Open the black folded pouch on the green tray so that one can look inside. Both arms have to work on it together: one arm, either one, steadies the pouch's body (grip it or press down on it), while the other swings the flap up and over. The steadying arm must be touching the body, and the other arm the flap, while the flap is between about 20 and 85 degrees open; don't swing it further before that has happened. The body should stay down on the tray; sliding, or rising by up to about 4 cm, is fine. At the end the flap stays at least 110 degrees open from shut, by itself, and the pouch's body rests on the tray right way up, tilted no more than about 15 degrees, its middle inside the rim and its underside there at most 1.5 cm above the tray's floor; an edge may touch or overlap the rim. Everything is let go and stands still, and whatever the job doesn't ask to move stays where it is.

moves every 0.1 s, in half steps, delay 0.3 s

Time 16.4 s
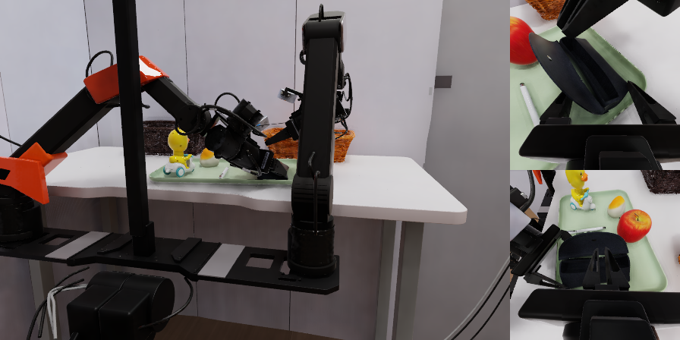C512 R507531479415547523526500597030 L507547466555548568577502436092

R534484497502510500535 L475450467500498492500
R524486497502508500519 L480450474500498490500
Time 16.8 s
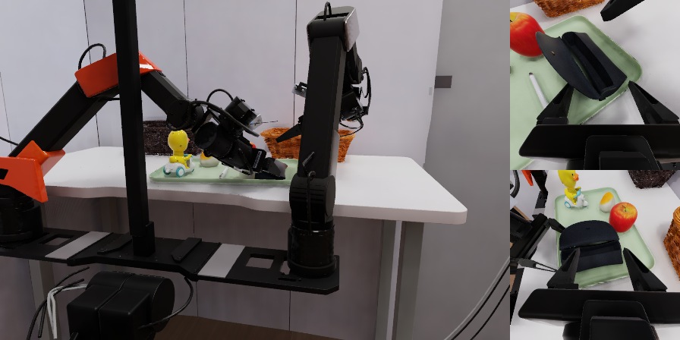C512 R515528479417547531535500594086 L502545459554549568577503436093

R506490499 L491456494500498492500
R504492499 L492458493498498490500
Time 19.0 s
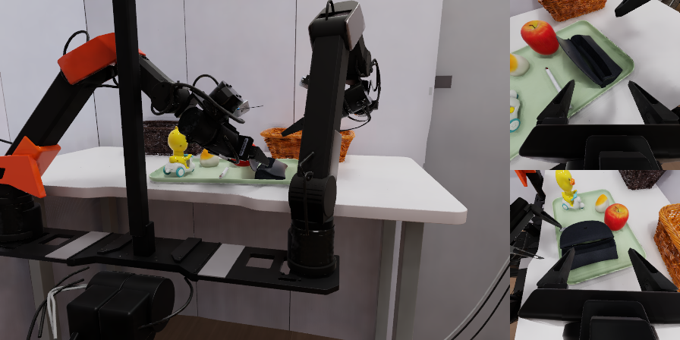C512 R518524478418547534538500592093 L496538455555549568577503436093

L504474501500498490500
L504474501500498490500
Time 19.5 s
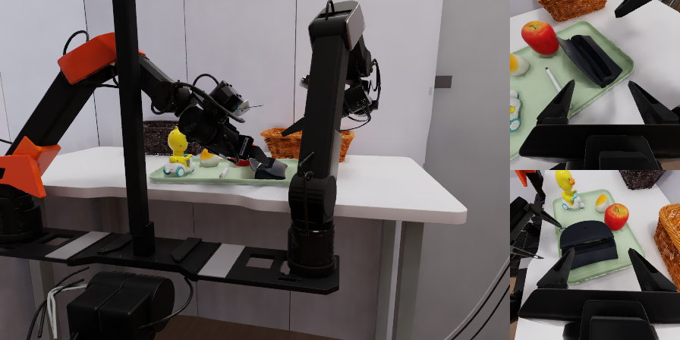C512 R518524478418547534538500592093 L496538455555549568577503436093

L504474499500498492500
L504474499498498492500
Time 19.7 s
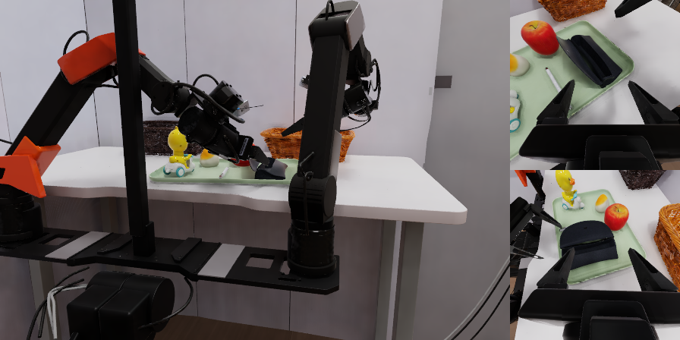C512 R518524478418547534538500592093 L496538455555549568577503436093

L504474499498498492500
L504474501500498492500
L504474501500498492500
L504476501500498492500
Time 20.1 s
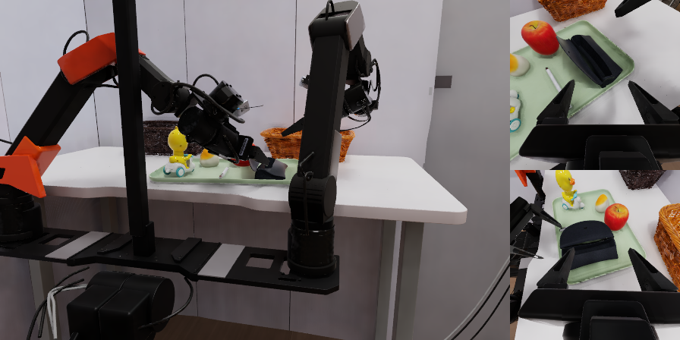C512 R518524478418547534538500592093 L496538455555549568577503436093

L504476501500498492500
L502476502500498492500
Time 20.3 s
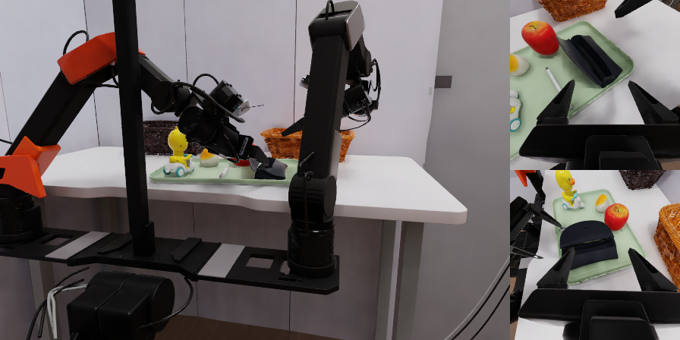C512 R518524478418547534538500592093 L496538455555549568577503436093

L502476502500498492500
L504476499500498492500
L504474499500498492500
L504474501498498492500
L504474501498498492500
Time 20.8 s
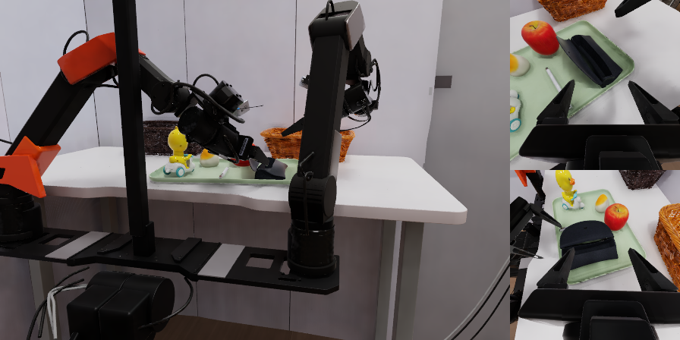C512 R518524478418547534538500592093 L496538455555549568577503436093

L504474501500498490500
L504476501500496490500
L502476502500496492500
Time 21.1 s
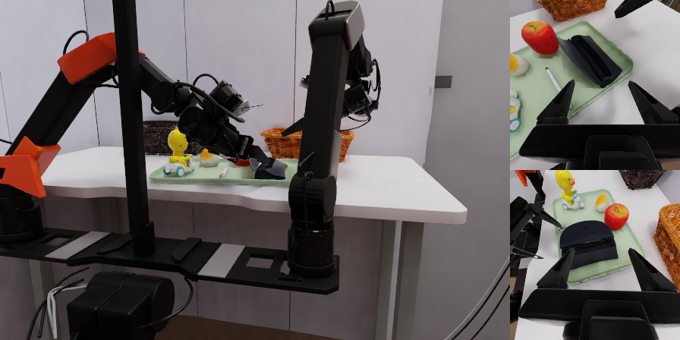C512 R518524478418547534538500592093 L496538455555549568577503436093

done
